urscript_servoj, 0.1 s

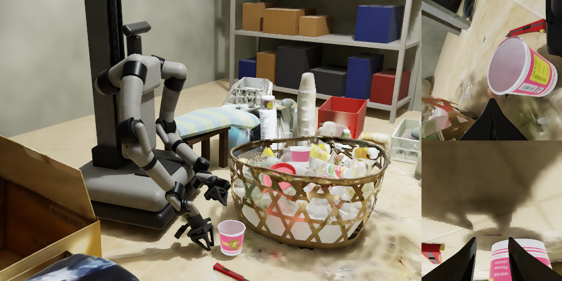R joints -28 42 -77 -70 -99 3 -22, 395 -245 24, 51 -2 -86, 4 100 0, 32. L joints 20 7 -29 -92 -75 -17 -11, 415 -131 150, 62 -72 -31, -55 -12 -83, 0. Camera 907 -1659 996, -32 88 -34, 94 34 0
servoj([-0.4825, 0.7275, -1.3373, -1.2150, -1.7301, 0.0453, -0.3860]) # right
rq_move(164) # right
servoj([0.3457, 0.1194, -0.4993, -1.6128, -1.3027, -0.2961, -0.1845]) # left
rq_move(255) # left

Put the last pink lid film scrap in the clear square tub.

servoj([-0.4827, 0.7223, -1.3335, -1.2074, -1.7332, 0.0421, -0.3828]) # right
